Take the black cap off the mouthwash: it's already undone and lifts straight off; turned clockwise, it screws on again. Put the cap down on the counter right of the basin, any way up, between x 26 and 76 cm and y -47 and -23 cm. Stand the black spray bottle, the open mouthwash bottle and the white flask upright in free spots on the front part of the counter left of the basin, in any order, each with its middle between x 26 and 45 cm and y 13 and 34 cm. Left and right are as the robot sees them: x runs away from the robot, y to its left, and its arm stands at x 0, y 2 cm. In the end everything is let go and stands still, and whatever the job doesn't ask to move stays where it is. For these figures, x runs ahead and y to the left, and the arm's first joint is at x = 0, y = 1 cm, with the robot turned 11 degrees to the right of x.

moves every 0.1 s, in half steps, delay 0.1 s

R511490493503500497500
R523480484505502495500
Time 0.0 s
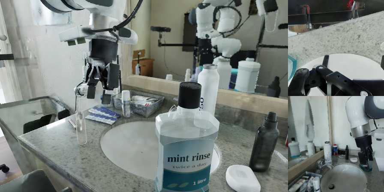C519 R466547370487596474436512576088e410442294

R541462473512504489500
R558448460516504483500
R566438452522504480500
R569436447525506477500
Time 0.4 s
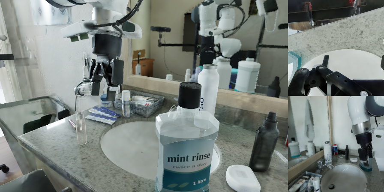C519 R473542367490597479439510578088e408443290

R566438444525506475500
R564442443524506473500
R564444443522508474500
R564446444521508476500
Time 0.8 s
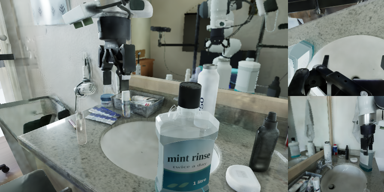C519 R483533361500600491443507582088e400446283

R566450444519510479500
R568452443518510481500
R572458442514510484500
R574462442513510486500
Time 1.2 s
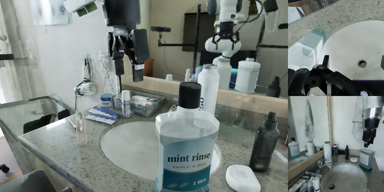C519 R492526354508600500449504586088e395449278

R576468442510510489500
R578470441508510492500
R580470442507508494500
R579470447503506495500
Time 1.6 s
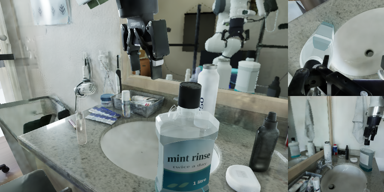C519 R502523346511599506455500589088e393449278

R566476460
R560480468500504498500
R555484474
R553486474
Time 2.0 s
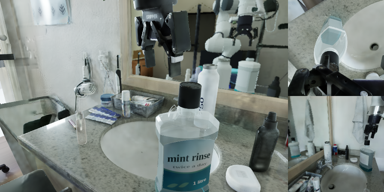C519 R509520342512599507457499590088e395448279

R544488477
R540488479
R536488480
R536488480
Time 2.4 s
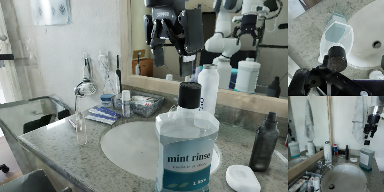C519 R513520340512599507458498591088e397447280

R532488481
R532488481
R532488480
R532488480
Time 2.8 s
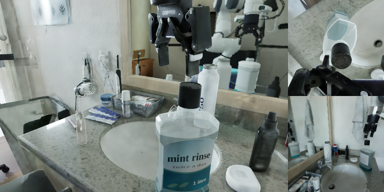C519 R515519338512599508458498591088e399447281

R529490482
R523492486
R520492489
R518492489
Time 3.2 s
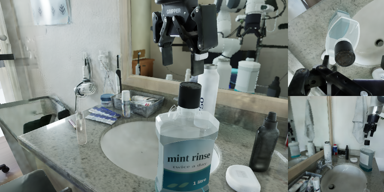C519 R516519337512599507458498591088e400446281

R518492489
R518492489
R516494490
R511496493
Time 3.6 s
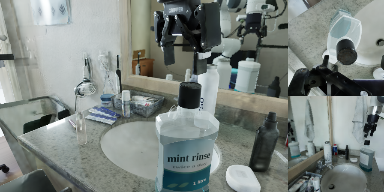C519 R518518336513599507457499590088e400446282

R505498497
hold
hold
hold
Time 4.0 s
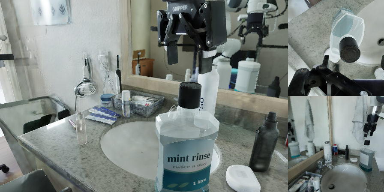C519 R519518336513599506457500590088e401445283

hold
R500510500
R502518500
R506538499
R508556498
R506562499
R504558499
R500550500
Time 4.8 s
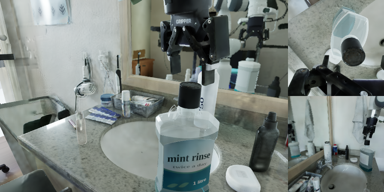C519 R521525336513599506457500590088e403445284

R500544500
R498538500
R496534499
R496524499
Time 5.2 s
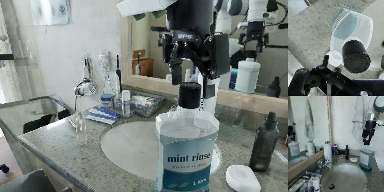C519 R522530336512599506457500590088e405444285

R493516498
R493512498502500500460
R493510498502500500460
R493510498502500500460
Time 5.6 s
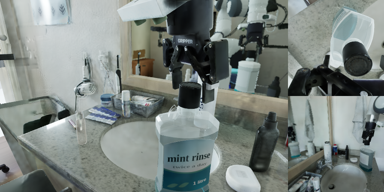C519 R522531336512599506457500590075e405444285

R494510500502500500460
R494508500502500500460
R494504500500500500460
R494500500500500500460
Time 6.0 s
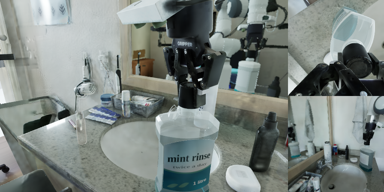C519 R522532336512599506457500590042e405444285

R494500500500500500460
R496500499500500500460
R496500499500500500460
R496500499
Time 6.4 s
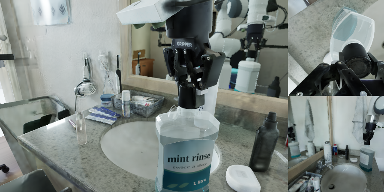C519 R521532336512599506457500590042e405444285

hold
hold
hold
R500492500
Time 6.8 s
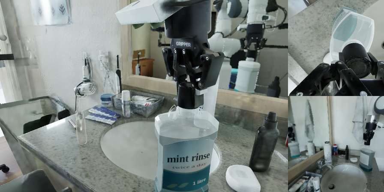C519 R521532336513599506457500590042e404444284

R500484500
R500468500
R500454500
R500438500
R500426502
R502426501
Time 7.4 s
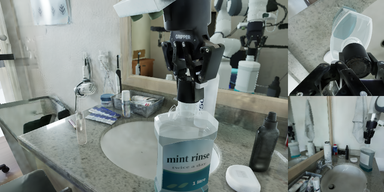C519 R521527336514599507457500590042e403445283

R503430503
R501450504
R501466506
R501480506
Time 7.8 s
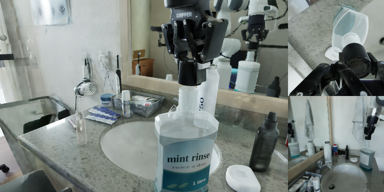C519 R521520335514599507457500590042e401445283

R501484506
R502486508
R504486507
R504486507
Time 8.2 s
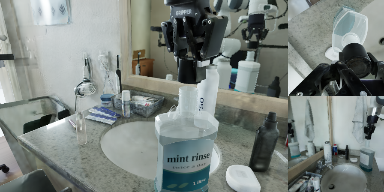C519 R520519335514599506457500590042e401445283

R506492507
R506498507
R504502507
R501504506
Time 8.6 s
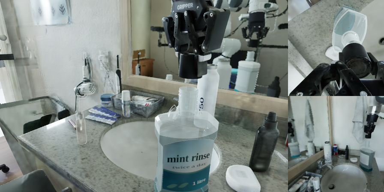C519 R521518335513599506457501590042e402445283

R499502504
hold
hold
hold
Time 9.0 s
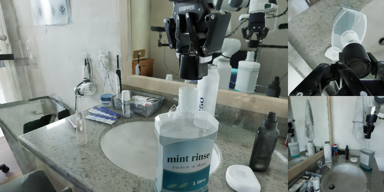C519 R521518336512599506457500590042e404444284

hold
R509498512
R520498522
R539502542500496500490
R558508558500494500490
R571520569500494498490
R580530572500492498490
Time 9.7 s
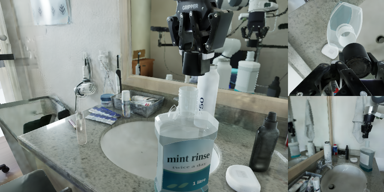C519 R526517342512599507455499589042e409443287

R582544570500490498490
R581550566500490498490
R578558563500488498490
R573562560500486498490
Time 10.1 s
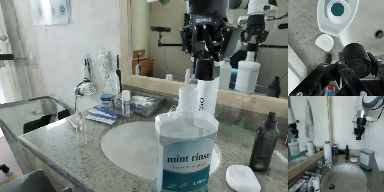C519 R535524352511599507452499587042e420441295

R570566556500486498490
R567568553500486498490
R566570549501486498490
R566570549501486498490
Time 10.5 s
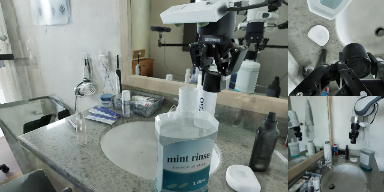C519 R542534361510599507446499584042e431441302

R568570547501484496490
R568570549501484496490
R568570549501484496490
R568570549501486496490
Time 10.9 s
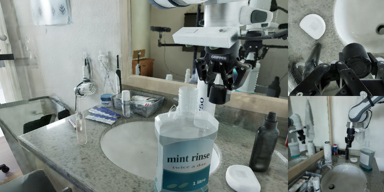C519 R549544368510599508440499580042e441444310

R568572549501486496490
R568572549501486496490
R566574549501486496490
R566574549499486496490
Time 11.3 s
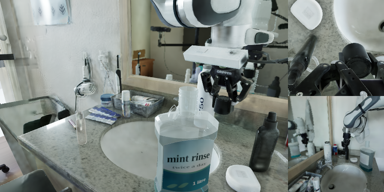C519 R556554374509599509436499577042e450448318

R564576550501488496490
R564576548501488496490
R563580546501490496490
R562582542501490496490
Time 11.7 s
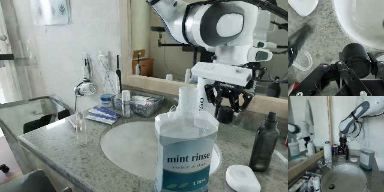C519 R562565382508599509432499573042e459454325

R556584535501492496490
R551580528501494496490
R544564518503494495490
R535550510503496495490
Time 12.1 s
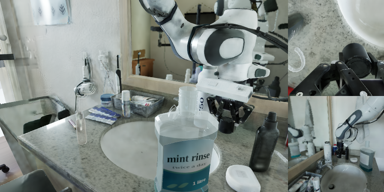C519 R567577387508599509430500571042e466461331

R530538505503498495490
R523534500
R518530499
R516524498
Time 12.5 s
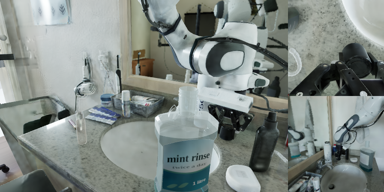C519 R568583388508599509430500571042e469464333

R516522498
R516520498503498495490
R517520496503498495490
R516520496503498495490
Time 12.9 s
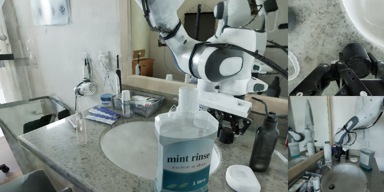C519 R568586388508599508430500571042e470466334

R516520496503498495490
R516516496503498495490
R516514496
R516510496
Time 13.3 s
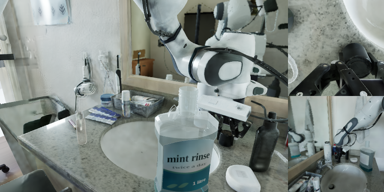C519 R569589388508599508430500571042e471466334

R516506496503498497490
R516504496503498497490
R516504496
R514504497
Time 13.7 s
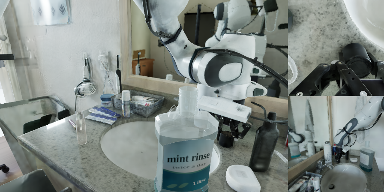C519 R569589388508599509430500571042e472467334

R514504497
R514504497
R510504498
R506504499
